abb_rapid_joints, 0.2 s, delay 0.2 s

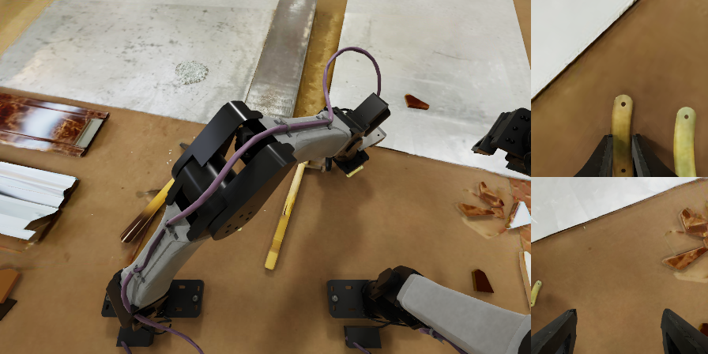R joints -37 78 72 -63 0 -2, 242 -411 210, 28 -20 -94, -57 -82 0, 54. L joints -52 139 105 -28 3 5, 342 -224 14, 24 -39 -89, -85 -53 0, 12. Camera 50 -2 562, 39 0 -92, 0 -100 0
T_ROB_R: MoveAbsJ [-36.7,78.5,72.2,-63.4,-0.3,-1.9], vmax, fine, tool0;
T_ROB_R: g_MoveTo 54.0;
T_ROB_L: MoveAbsJ [-52.0,139.5,105.2,-28.2,2.7,5.3], vmax, fine, tool0;
T_ROB_L: g_MoveTo 12.1;

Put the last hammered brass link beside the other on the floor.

T_ROB_R: g_MoveTo 54.9;
T_ROB_L: MoveAbsJ [-52.7,137.1,105.7,-26.8,2.8,5.3], vmax, fine, tool0;
T_ROB_L: g_MoveTo 22.4;
